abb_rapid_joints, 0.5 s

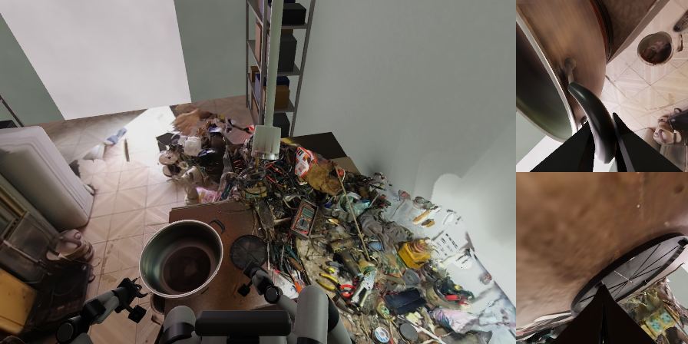R joints 12 39 -44 -123 -109 4 -52, 385 -30 22, 63 14 -76, 41 78 48, 0. L joints 47 37 77 -119 -8 -79 -80, 231 417 189, 53 -21 -82, -58 61 -53, 16. Camera -128 -4 1200, 70 -4 -71, -2 -100 3
T_ROB_R: MoveAbsJ [11.6,39.4,-44.3,-123.0,-108.5,4.1,-51.9], vmax, fine, tool0;
T_ROB_R: g_MoveTo 0.0;
T_ROB_L: MoveAbsJ [47.1,37.0,76.9,-119.4,-7.7,-78.7,-79.5], vmax, fine, tool0;
T_ROB_L: g_MoveTo 15.5;

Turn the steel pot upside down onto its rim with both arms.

T_ROB_R: MoveAbsJ [-1.8,42.5,-43.5,-130.8,-97.6,-12.9,-67.3], vmax, fine, tool0;
T_ROB_L: g_MoveTo 0.0;
